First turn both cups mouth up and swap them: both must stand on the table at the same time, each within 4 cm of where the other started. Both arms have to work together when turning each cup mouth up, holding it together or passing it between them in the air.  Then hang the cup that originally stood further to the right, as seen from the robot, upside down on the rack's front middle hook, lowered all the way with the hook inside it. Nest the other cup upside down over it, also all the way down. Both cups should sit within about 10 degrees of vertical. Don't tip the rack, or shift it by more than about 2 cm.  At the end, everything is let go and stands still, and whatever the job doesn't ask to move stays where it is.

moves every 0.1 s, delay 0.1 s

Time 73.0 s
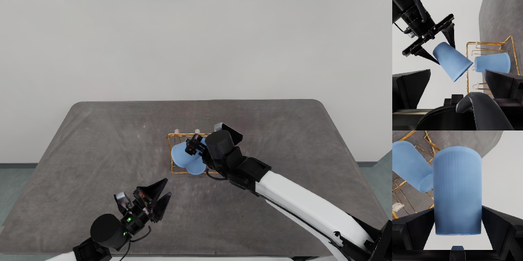C549 R498638348457555572426433507064 L479646315565500576502600499088

R501504512499498477490
R501505512499498477490
R501505512499499477490
R502505512498499477490
R502505512498499477490
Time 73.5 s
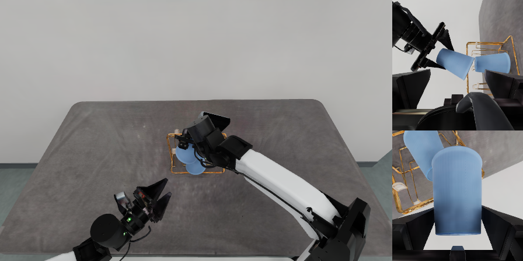C549 R498640354476569569408462505064 L479646315565500576502600499088

R503504507499500485490
R503504505500500486490
R502501507500500486490
R501501509500499485490
R503503508499499486490
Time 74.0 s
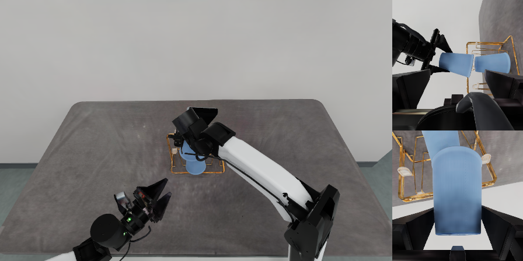C549 R497641358490574567401484504064 L479646315565500576502600499088

R503502508499500487490
R502502507500500488490
R502502504500501492490
R502502501500501496490
R502500501
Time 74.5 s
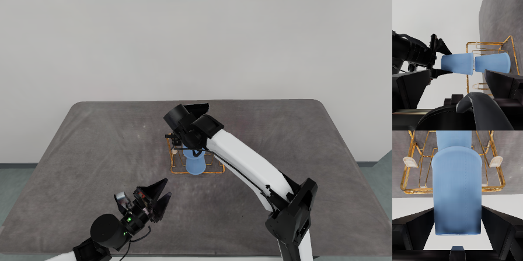C549 R497642360499576565400496502064 L479646315565500576502600499088

R502500502
R502500502
R502500502
hold
hold
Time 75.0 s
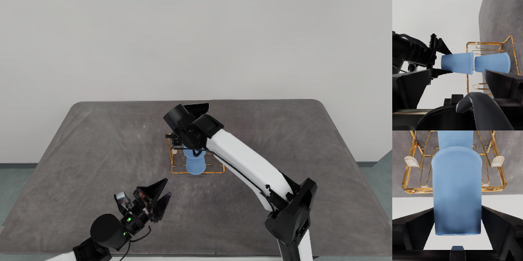C549 R498641360500576565400497503064 L479646315565500576502600499088

hold
hold
hold
R500507503
R499515506
R499525504499500499490
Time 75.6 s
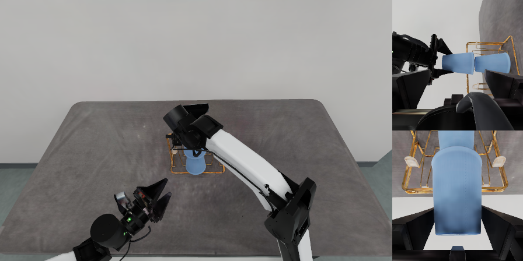C549 R498644360501576565400498503064 L479646315565500576502600499088

R498529503
R499531502498500500490
R499526503
R498521502
R497511501
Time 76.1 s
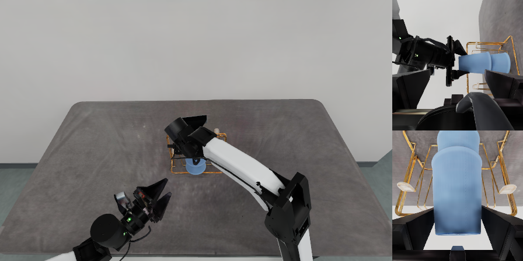C549 R498659361503578563400501503064 L479646315565500576502600499088

R497508500499499503490
R498509500
R499511500
R499508500
R498505500
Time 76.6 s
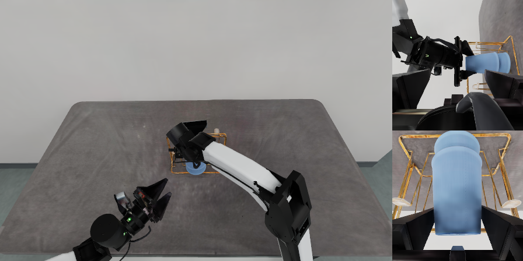C549 R498664361502578562400500503064 L479646315565500576502600499088

R499505499
R499506499499499501490
R499507499
R498507499
R498505499
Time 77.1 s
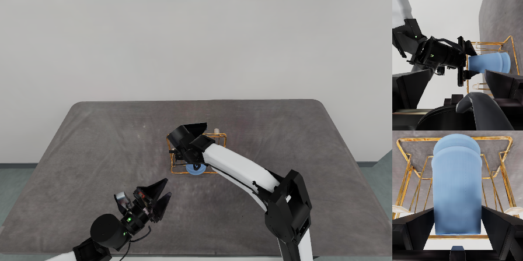C549 R498666361502578562400500503064 L479646315565500576502600499088

R498503499
R498502499
R498502498
R499502498
R499502499
R499501499
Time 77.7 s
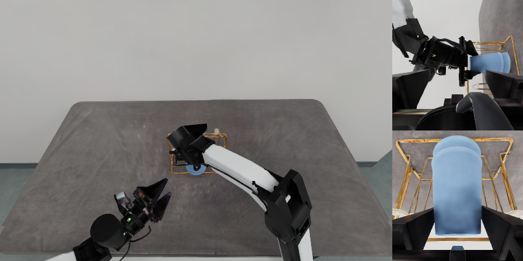C549 R498667361501578562400499503064 L479646315565500576502600499088

R498501498
R499501499
hold
hold
R500500499499500500514
